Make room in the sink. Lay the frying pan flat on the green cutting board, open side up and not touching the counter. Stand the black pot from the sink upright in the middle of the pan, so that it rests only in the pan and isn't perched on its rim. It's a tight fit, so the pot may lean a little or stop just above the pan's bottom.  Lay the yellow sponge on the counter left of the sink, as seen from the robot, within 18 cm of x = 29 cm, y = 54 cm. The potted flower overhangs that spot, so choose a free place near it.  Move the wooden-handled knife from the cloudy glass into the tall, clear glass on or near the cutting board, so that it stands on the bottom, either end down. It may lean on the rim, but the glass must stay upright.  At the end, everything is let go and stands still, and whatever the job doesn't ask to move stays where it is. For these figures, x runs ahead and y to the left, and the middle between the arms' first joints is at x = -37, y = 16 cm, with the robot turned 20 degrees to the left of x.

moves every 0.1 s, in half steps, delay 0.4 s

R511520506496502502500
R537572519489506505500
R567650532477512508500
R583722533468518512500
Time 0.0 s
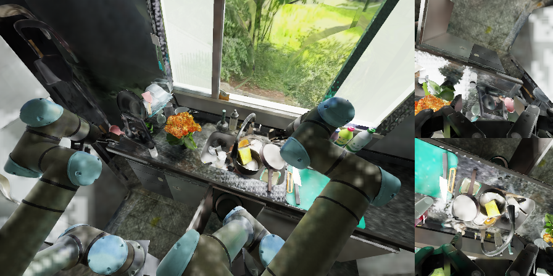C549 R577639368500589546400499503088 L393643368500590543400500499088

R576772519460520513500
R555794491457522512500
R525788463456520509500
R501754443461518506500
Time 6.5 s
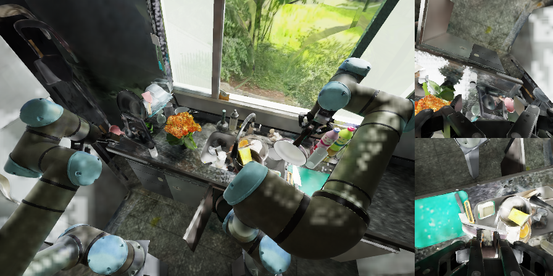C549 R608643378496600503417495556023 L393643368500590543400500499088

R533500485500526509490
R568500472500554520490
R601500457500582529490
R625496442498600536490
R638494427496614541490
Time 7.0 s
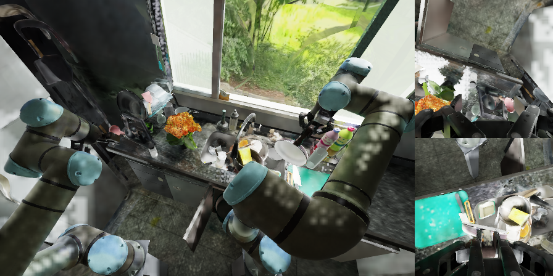C549 R610642377494600503420494560023 L393643368500590543400500499088

R645490413498620545490
R644486405499620547490
R633482401501610546490
R616482407501596541490
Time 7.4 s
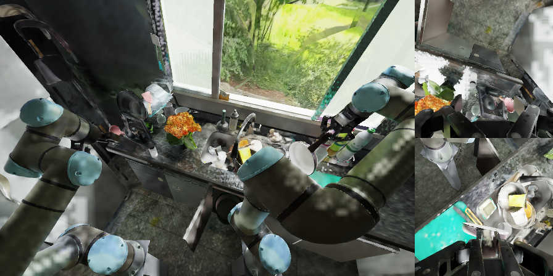C549 R631642367477597511470483594023 L393643368500590543400500499088

R589484421501576532490
R556490449501548522490
R525496478502522510490
R506500495
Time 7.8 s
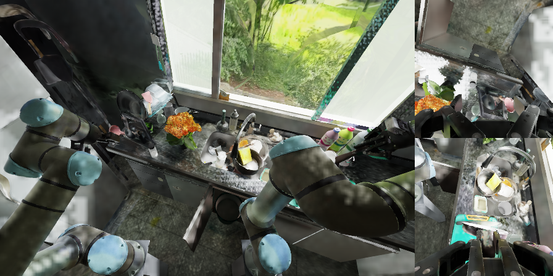C549 R655639349465588532543485589023 L393643368500590543400500499088

hold
hold
hold
R528530518
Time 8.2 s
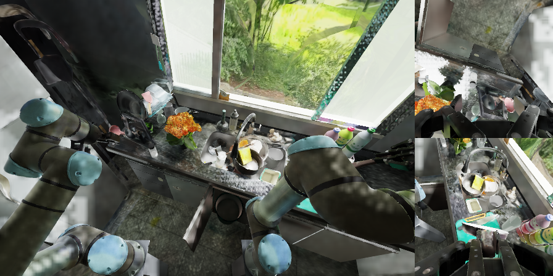C549 R663638343465585540562489577023 L393643368500590543400500499088

R583604557
R623676594
R604672591
R551596550
R511528515
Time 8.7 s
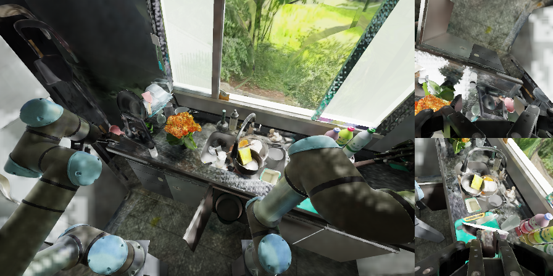C549 R668644346465585540562489577023 L393643368500590543400500499088

hold
hold
hold
R503508497
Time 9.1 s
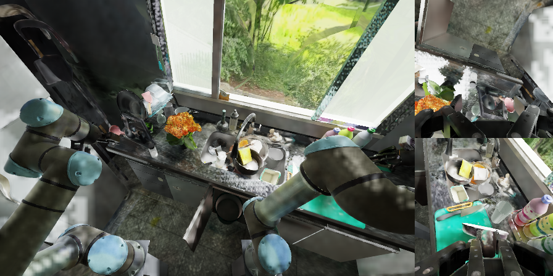C549 R681665357465585540562489577023 L393643368500590543400500499088

R504514494498498501490
R513516485
R519514478
R522510475
R522510475
R514506483
R516508482501500502490
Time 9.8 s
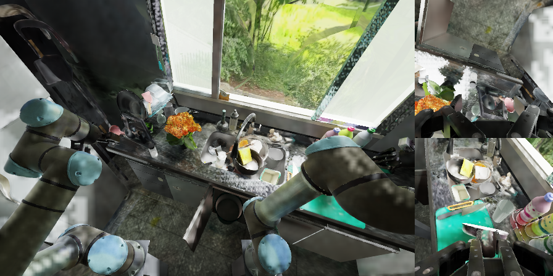C549 R683668355464585539562490578023 L393643368500590543400500499088

R515508480503500503490
R522510475506500504490
R522510475506500504490
R517508484504500505490
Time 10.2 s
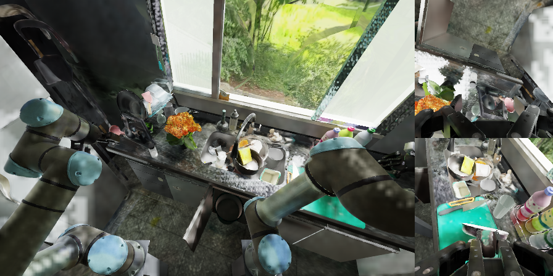C549 R685669352464585539562490578023 L393643368500590543400500499088

R516510482504502505490
R516510482506502504490
R522512475509500505490
R520514476507500506490
